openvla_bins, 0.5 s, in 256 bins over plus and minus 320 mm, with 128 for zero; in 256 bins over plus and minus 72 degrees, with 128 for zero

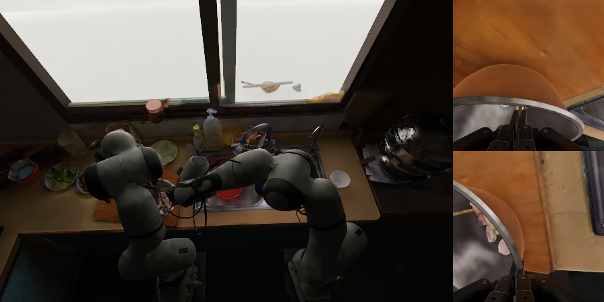R -263 266 1191, -43 65 63, 89 44 15, 4. L -372 200 1236, 44 82 36, 76 -56 34, 5. Camera 1235, -2 -54 -84

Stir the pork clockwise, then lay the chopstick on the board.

128 128 128 128 128 128 1 146 143 117 128 128 128 1
